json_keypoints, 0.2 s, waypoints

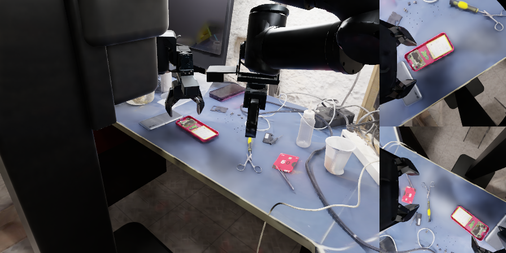R 201 -259 121, 0 0 -100, 87 50 0, 80. L 226 24 47, -1 0 -100, -81 58 0, 91. Camera -393 -602 516, 62 60 -51, 70 -72 0
{"right": {"points": [200.6, -259.1, 240.6, 157.5, -284.3, 120.5, 244.5, -234.6, 120.7]}, "left": {"points": [226.8, 23.9, 166.6, 180.6, 55.7, 46.8, 271.2, -8.7, 46.4]}}

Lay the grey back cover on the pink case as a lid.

{"right": {"points": [201.0, -259.2, 240.3, 158.6, -284.3, 120.1, 244.7, -234.7, 120.4]}, "left": {"points": [219.6, 54.0, 167.3, 186.1, 98.4, 47.1, 253.2, 8.5, 47.6]}}
